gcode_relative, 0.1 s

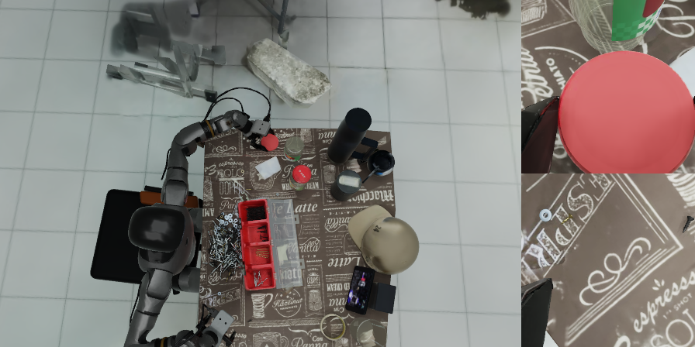R 187 -236 119, 22 32 -92, 86 -50 3, 82. L 260 405 70, 74 -19 -64, -24 -97 1, 64. Camera 296 -77 1476, -4 25 -97, 99 12 -1

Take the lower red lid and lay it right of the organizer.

T1 G91 G1 X8.4 Y14.0 Z-0.1 A0.7 B-5.4 C4.5 S81.8
T2 G91 G1 X1.4 Y-19.5 Z4.6 A-0.9 B0.7 C-3.4 S53.3
